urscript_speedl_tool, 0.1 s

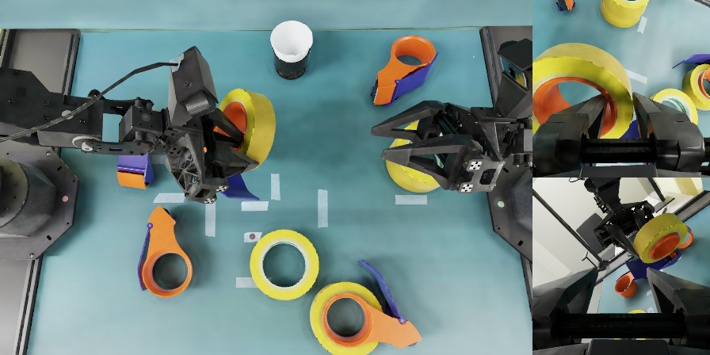R 138 434 168, -100 -1 1, 0 62 78, 54. L -47 494 177, 76 64 6, 27 -23 -94, 26. Camera 679, -4 96 28, 100 4 0

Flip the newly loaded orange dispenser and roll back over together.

speedl(in_tool([0.000, 0.000, 0.000, 0.00, 0.00, 0.00]), a=5) # right
rq_move(31) # right
speedl(in_tool([-0.036, -0.078, 0.041, 0.21, -0.59, 0.38]), a=5) # left
rq_move(255) # left
